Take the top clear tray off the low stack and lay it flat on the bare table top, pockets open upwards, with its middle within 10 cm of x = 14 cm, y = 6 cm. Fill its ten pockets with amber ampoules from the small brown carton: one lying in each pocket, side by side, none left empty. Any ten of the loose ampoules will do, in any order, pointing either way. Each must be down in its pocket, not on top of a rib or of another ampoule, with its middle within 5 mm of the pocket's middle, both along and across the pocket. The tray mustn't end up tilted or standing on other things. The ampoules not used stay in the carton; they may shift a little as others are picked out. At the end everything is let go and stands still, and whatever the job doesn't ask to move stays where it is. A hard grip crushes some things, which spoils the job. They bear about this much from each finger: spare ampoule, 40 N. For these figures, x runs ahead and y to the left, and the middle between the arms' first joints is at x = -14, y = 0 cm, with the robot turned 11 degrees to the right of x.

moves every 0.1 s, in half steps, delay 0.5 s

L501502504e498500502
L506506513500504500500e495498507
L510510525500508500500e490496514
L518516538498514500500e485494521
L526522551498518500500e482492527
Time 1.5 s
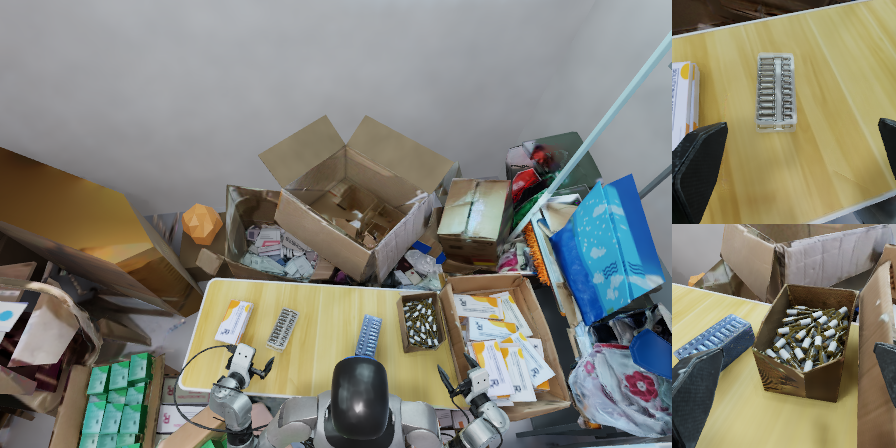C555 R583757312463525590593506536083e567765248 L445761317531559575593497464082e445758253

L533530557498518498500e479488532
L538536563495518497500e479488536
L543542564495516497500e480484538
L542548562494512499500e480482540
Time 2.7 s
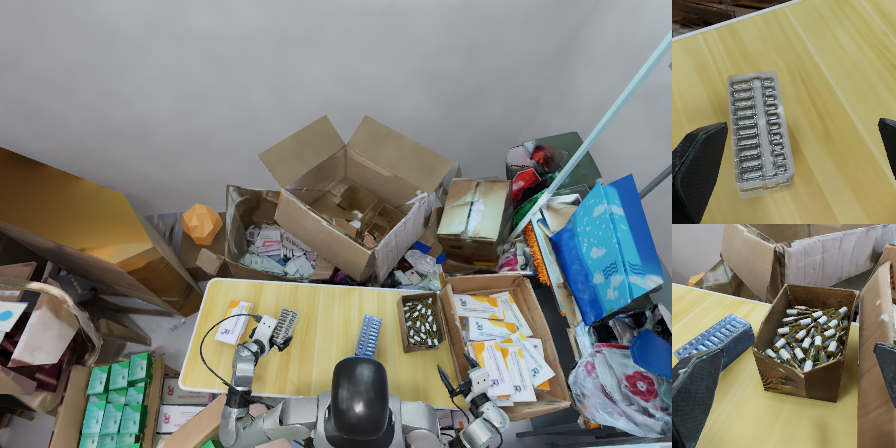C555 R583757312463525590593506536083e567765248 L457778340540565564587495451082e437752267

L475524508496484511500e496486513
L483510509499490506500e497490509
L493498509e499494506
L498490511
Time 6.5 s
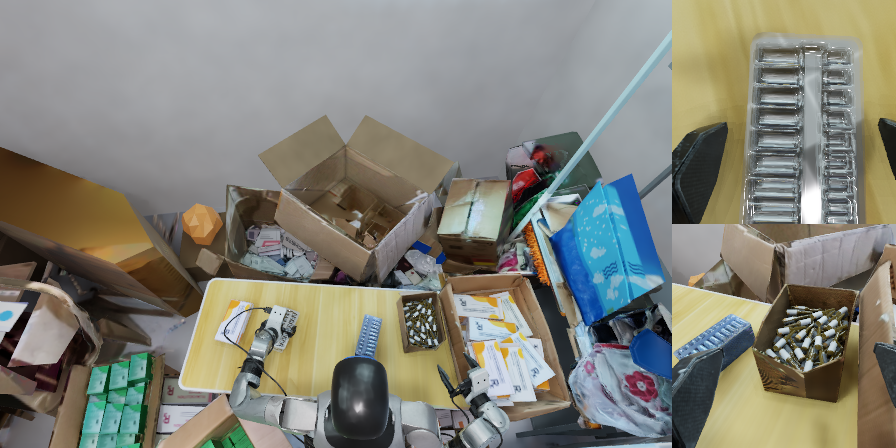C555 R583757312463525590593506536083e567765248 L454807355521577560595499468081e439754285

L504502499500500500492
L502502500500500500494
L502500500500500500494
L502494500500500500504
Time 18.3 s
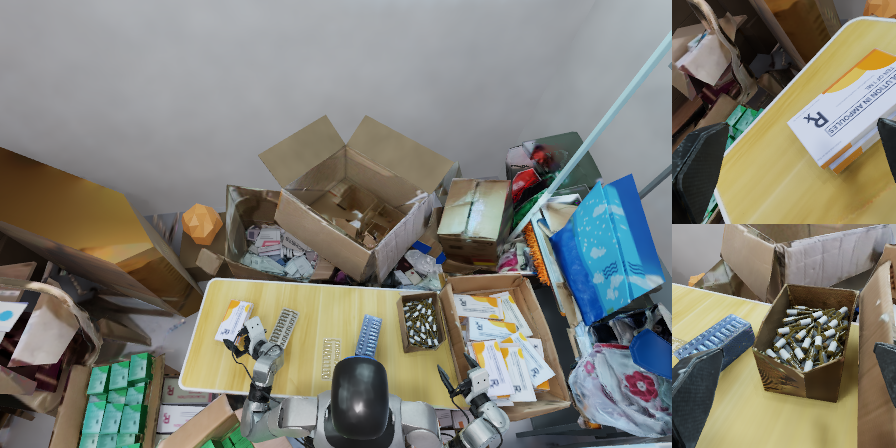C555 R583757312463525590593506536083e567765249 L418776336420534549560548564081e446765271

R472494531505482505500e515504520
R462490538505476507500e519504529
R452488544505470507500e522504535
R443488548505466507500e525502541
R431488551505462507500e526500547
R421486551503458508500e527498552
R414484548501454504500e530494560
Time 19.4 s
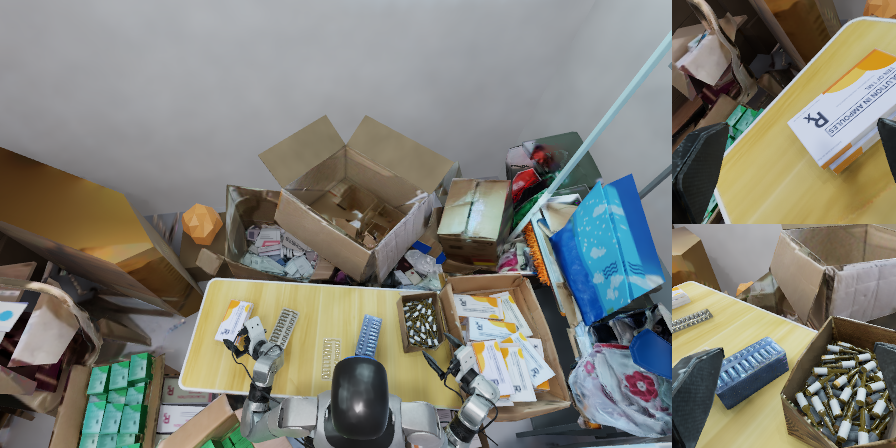C555 R570754324439518577579508561083e573766259 L418776336420534550560548564081e446765271

R409506512487454484500e525466569
R416514507486456478500e523460567
R425524502483460472500e521454566
R439530498483466466500e516450562
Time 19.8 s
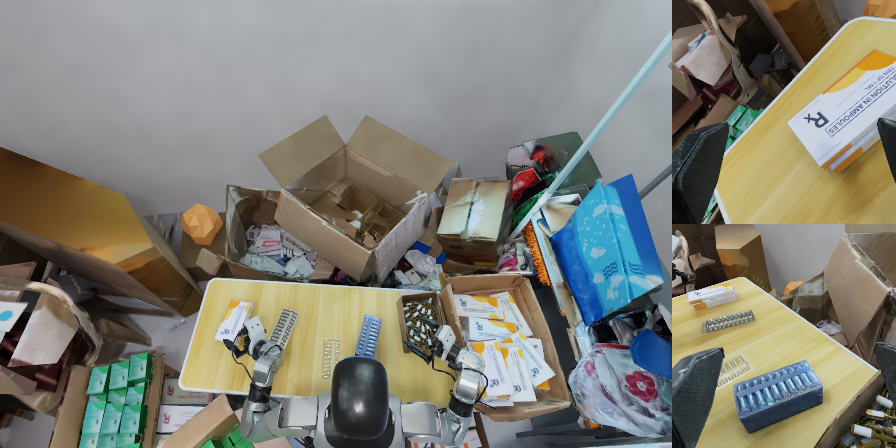C555 R554751332419519556558507581083e578763270 L418776336420534550560548564081e446765271

R455536495482472462500e515446556
R473542496483478458500e512442551
R492546499483484456500e511438545
R509546503485490454500e510436537
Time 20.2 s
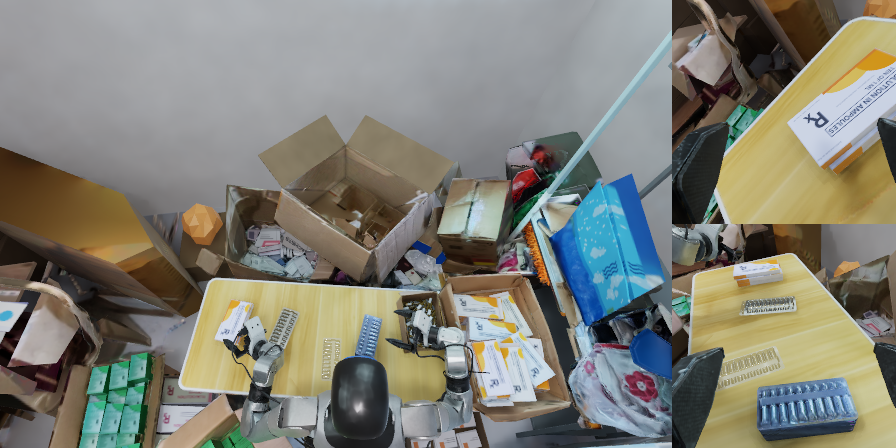C555 R539752334410532530534507594083e583757282 L418776336420534550560548564081e446765271

R523542506487498454500e507436531
R538538510489504453500e506438523
R551534512489510455500e505440517
R563528514491514457500e506440511
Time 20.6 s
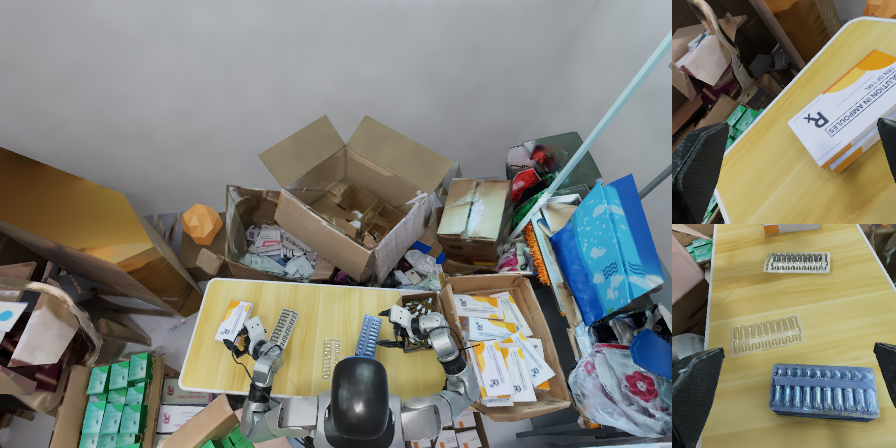C555 R531758333418556510519510598083e586747292 L418776336420534550560548564081e446765271

R571520515493518459500e505444505
R575514516496520462500e504446501
R577506516498522464500e502450498
R577502516499522468500e501456496
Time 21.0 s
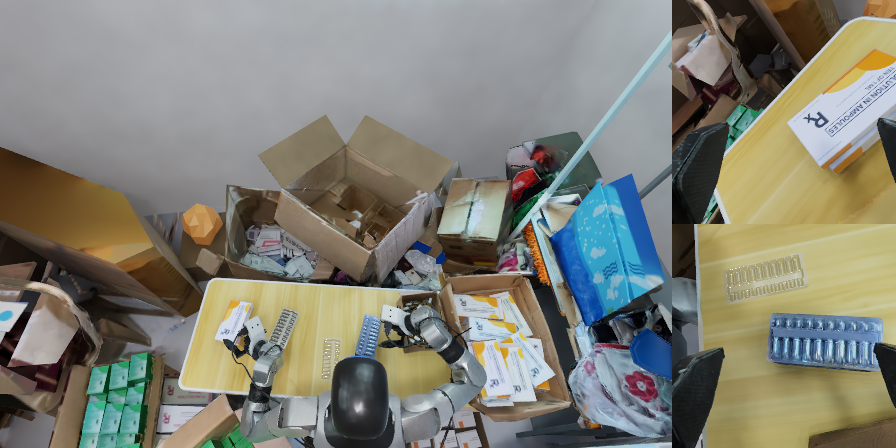C555 R536766334437578503520513597083e587736297 L418776336420534550560548564081e446765271

R573496515500522472500e501462494
R569492513502522475500e501466492
R561488513503522479500e501470492
R552486510503520483500e501474492
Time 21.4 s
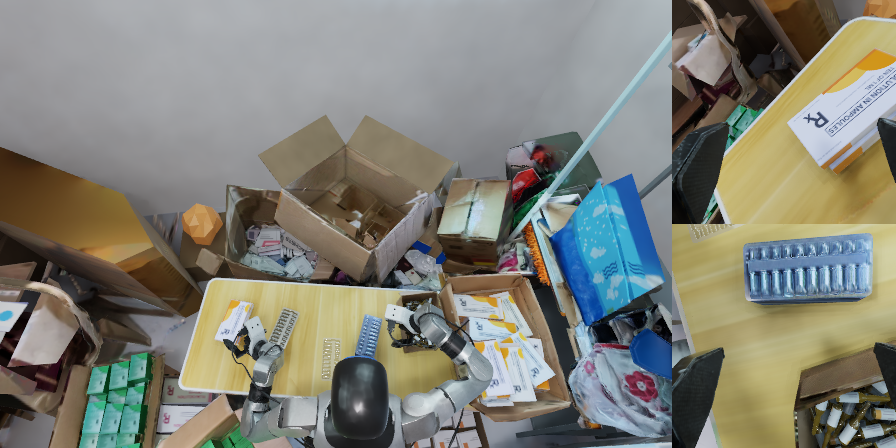C555 R549771335460592503532511594083e588726298 L418776336420534550560548564081e446765271

R542484512504516487500e501480494
R534484511504512489500e501484494
R521484515507508493500e500490498
R511484517508506497500e500492498
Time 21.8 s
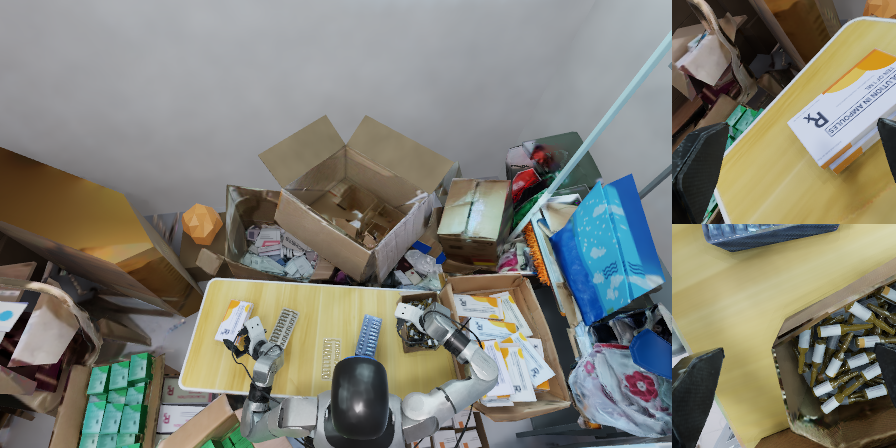C555 R561772335477597504545507589083e589720296 L418776336420534550560548564081e446765271

R505484517508504499500
R503484518508502501500
R503484518510502500500
R501484518510502500500
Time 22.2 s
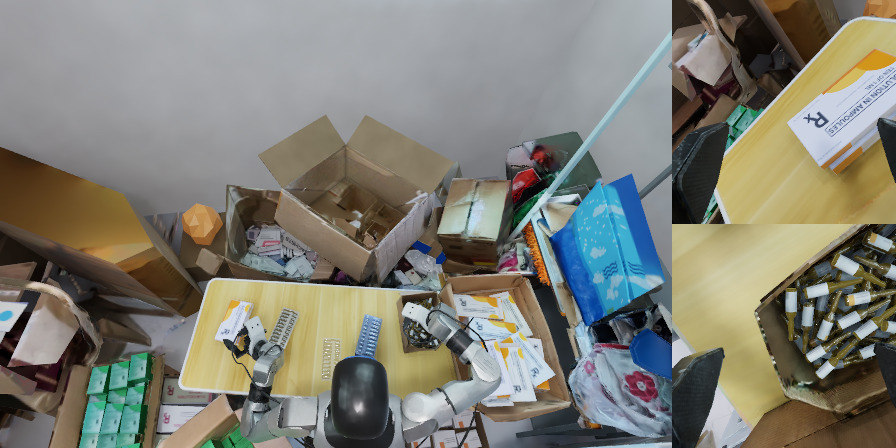C555 R568772334485599503552505585083e589717295 L418776336420534550560548564081e446765271

R499486516508502501500
R500490510
R501496504
hold
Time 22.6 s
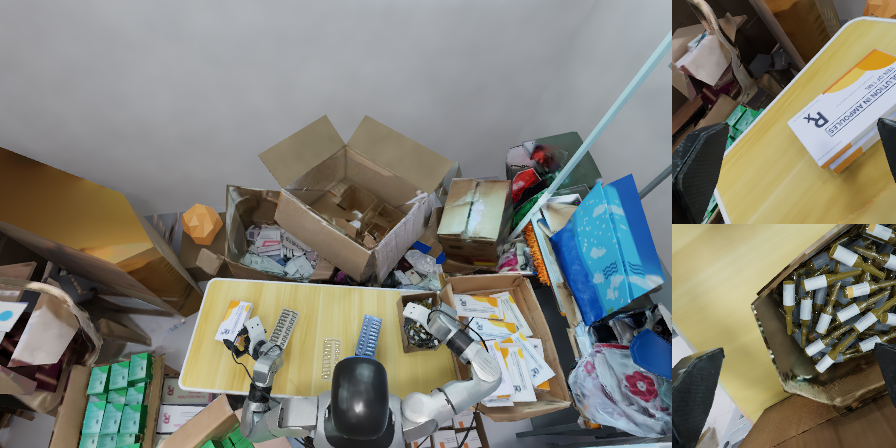C555 R569772334487599503553505585083e589716295 L418776336420534550560548564081e446765271

hold
hold
hold
R500510500496500501460
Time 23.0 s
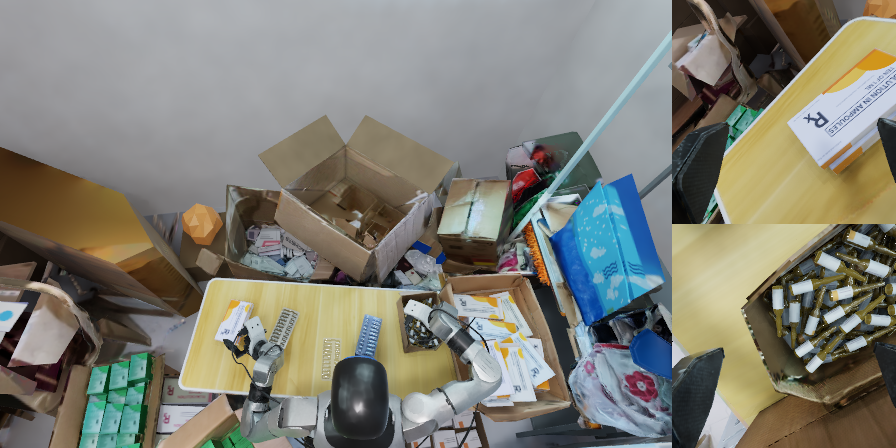C555 R569770336487599507554502584083e589716295 L418776336420534550560548564081e446765271

R502516500494502501460
R504522499492504503460
R506524497490504502464
R504522497492504501476
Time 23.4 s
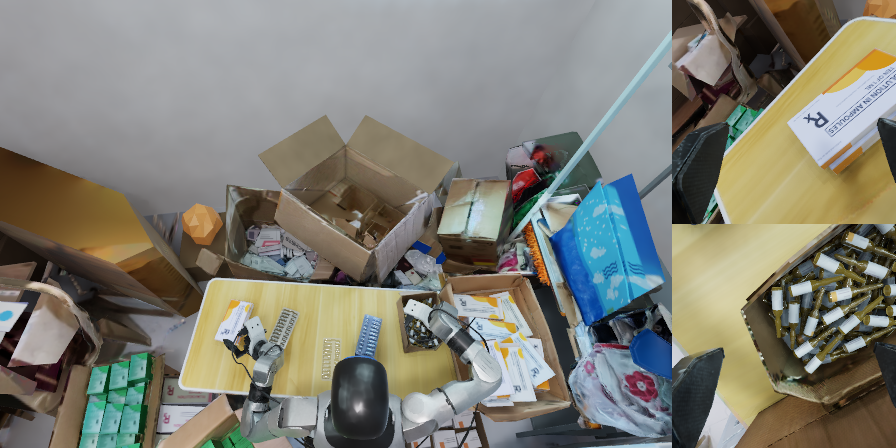C555 R569770336486599507554501584083e589716295 L418776336420534550560548564081e446765271

R504520497494502501490
R506518497494502501500
R504512499
R504512499
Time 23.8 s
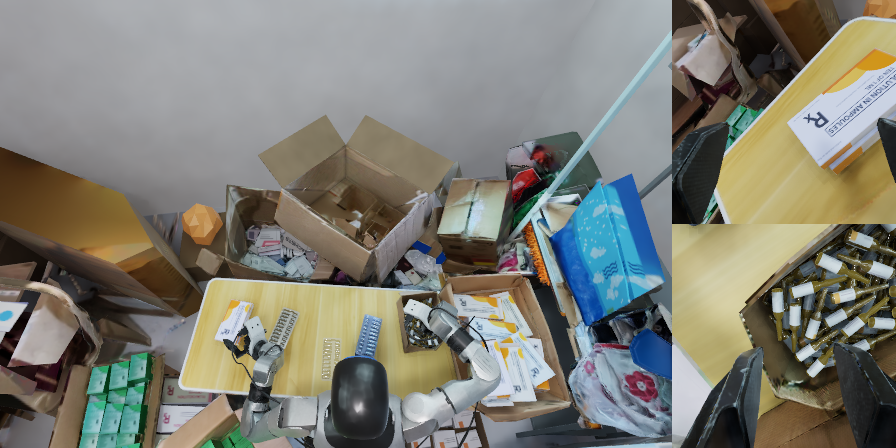C555 R569772336485599505555504583030e589717296 L418776336420534550560548564081e446765271

R504514499498502498500
R502516500
R504514499498502500500
R504514497
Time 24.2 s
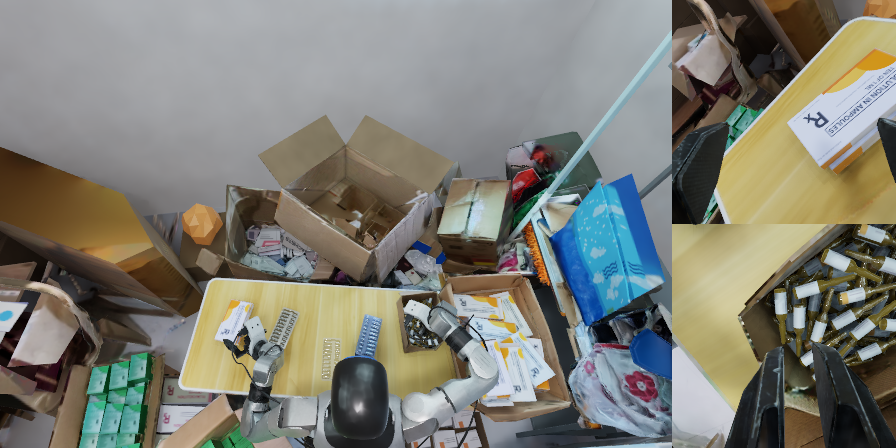C555 R569775336484599502556508582014e589718297 L418776336420534550560548564081e446765271

R502512498496500501500
R500512500
R500514500
R504514499498500500500
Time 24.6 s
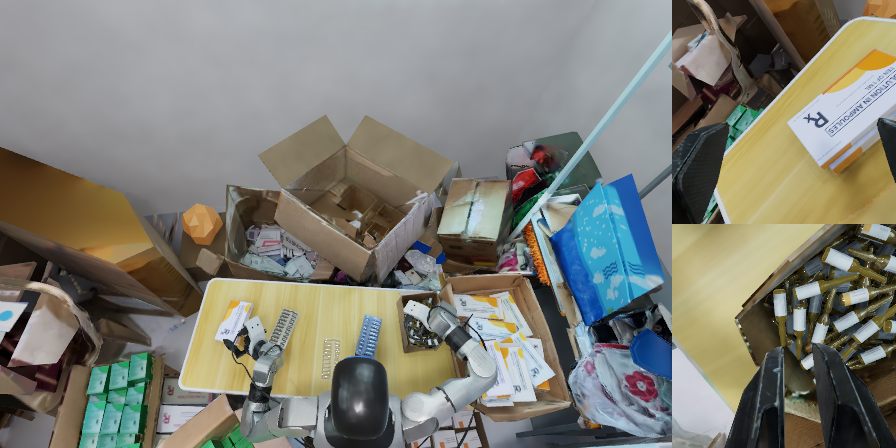C555 R569777336484599500557509582014e588719298 L418776336420534550560548564081e446765271

R504514497496502499500
R504514499
R504510499
R506508499
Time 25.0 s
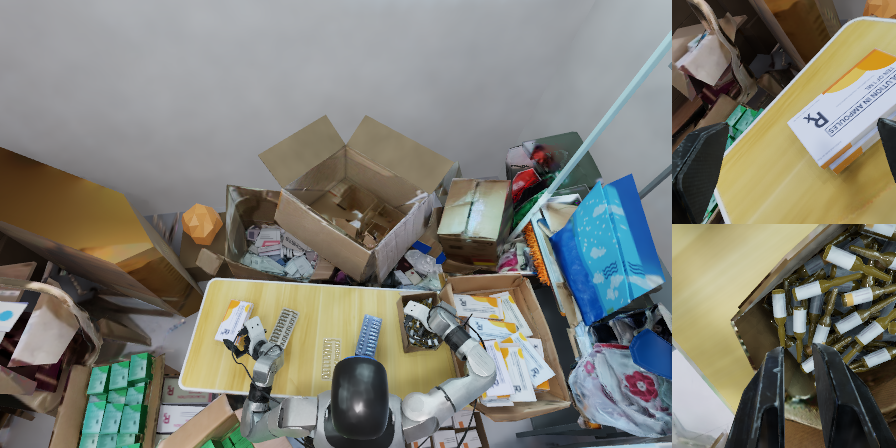C555 R569778336483599499557510581014e588720298 L418776336420534550560548564081e446765271

R506506497
R504504497
R504504497
R504504497
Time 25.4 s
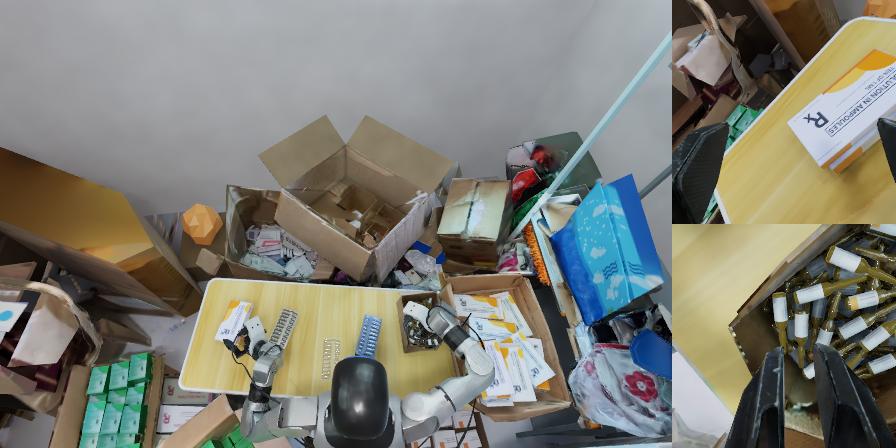C555 R569780336482598498558512581014e588721299 L418776336420534550560548564081e446765271

R502504498
R502502500
hold
hold
hold
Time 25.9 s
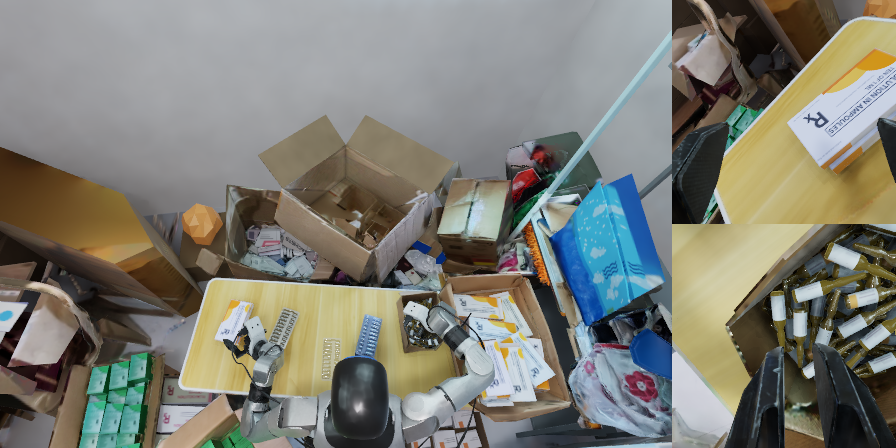C555 R570781336483598498558512581014e588721299 L418776336420534550560548564081e446765271

hold
R498512500
R496524501
R498530502
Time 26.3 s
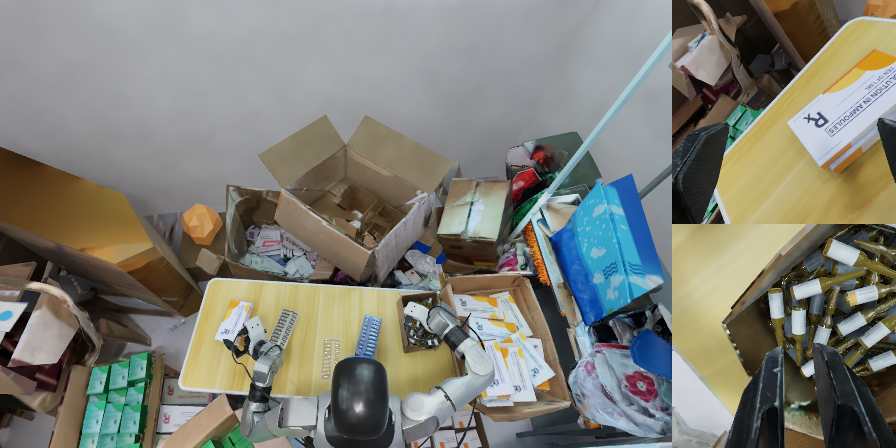C555 R570781336483599498558512581014e588722299 L418776336420534550560548564081e446765271

R499530504502498502500
R497524507
R497524507
R499526506
R501526504
R501520504
